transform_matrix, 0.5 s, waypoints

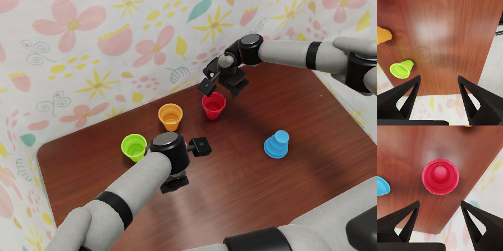R 539 -134 112, 0 -1 -100, 95 32 0, 89. L 323 165 188, -1 -2 -100, -100 10 1, 81. Camera 24 261 969, 45 -23 -87, -46 -89 0
right matrix: -0.324 0.946 0.001 0.539 0.946 0.324 -0.015 -0.134 -0.015 -0.004 -1.000 0.112; gripper: 0.089
left matrix: -0.095 -0.995 -0.008 0.323 -0.995 0.095 -0.016 0.165 0.016 0.006 -1.000 0.188; gripper: 0.081

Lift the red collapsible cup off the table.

right matrix: -0.325 0.946 0.005 0.537 0.946 0.325 -0.008 -0.130 -0.009 0.002 -1.000 0.106; gripper: 0.090
left matrix: -0.104 -0.995 0.001 0.327 -0.995 0.104 0.000 0.172 0.000 -0.001 -1.000 0.191
